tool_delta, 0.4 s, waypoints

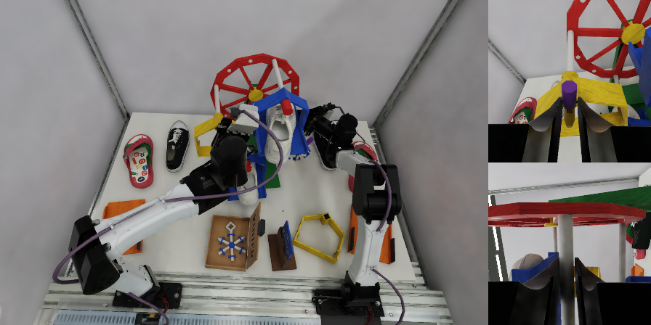R 187 677 675, -77 -12 63, -18 98 -4, 14. L -40 548 494, -12 0 99, 94 32 11, 14. Camera 931, 2 82 57, 100 -3 0

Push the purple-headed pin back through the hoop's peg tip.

R498504500499498500486 L482501500499498503486
